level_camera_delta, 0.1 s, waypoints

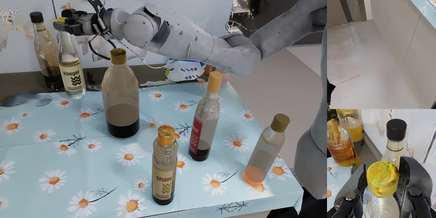R -269 293 694, -95 13 27, 27 0 96, 35. L 281 367 8, -95 25 17, 17 -2 98, 121. Camera 546, 4 65 76, 100 -6 0

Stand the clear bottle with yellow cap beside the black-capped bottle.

R498493510500500502465
